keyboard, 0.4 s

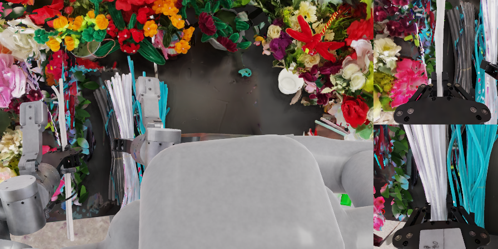R -120 1210 208, -32 92 24, 95 32 2, 21. L -241 1150 182, 5 87 49, 99 -12 10, 7. Camera 1329, 0 98 20, 100 0 0

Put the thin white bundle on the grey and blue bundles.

R> f11 w4 i2 l4 x21 L> x7
